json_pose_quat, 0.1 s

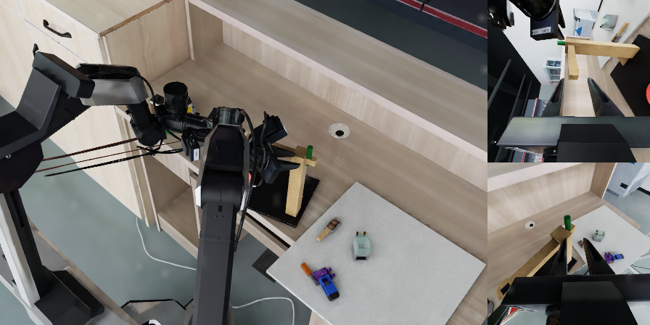R 474 -159 249, 77 -50 -39, -55 -84 -1, 27. L 473 -2 216, 37 -93 -3, -11 -1 -99, 39. Camera -151 -547 1073, 50 43 -75, 65 -76 0
{"right": {"position": [0.474, -0.159, 0.249], "rotation": [0.154, 0.797, -0.242, 0.532], "gripper": 0.027}, "left": {"position": [0.473, -0.002, 0.216], "rotation": [0.096, -0.175, 0.697, -0.689], "gripper": 0.039}}

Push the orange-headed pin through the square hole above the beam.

{"right": {"position": [0.446, -0.162, 0.257], "rotation": [0.140, 0.807, -0.295, 0.492], "gripper": 0.028}, "left": {"position": [0.475, 0.027, 0.213], "rotation": [0.079, -0.257, 0.689, -0.673], "gripper": 0.040}}
